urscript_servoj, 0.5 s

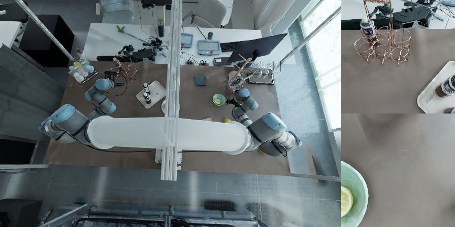R joints 61 -95 99 -67 127 61, 453 -623 100, 0 -1 -100, -39 -92 0, 81. L joints -63 -91 -134 -96 -109 -48, 498 465 386, 50 0 -87, -1 -100 0, 88. Camera -142 -11 1583, 31 0 -95, 4 -100 1
servoj([1.0730, -1.6621, 1.7215, -1.1756, 2.2210, 1.0582]) # right
rq_move(20) # right
servoj([-1.1026, -1.5839, -2.3471, -1.6682, -1.9069, -0.8334]) # left
rq_move(0) # left

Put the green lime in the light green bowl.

servoj([1.1360, -1.9245, 1.6899, -0.9248, 2.2485, 0.8674]) # right
rq_move(1) # left
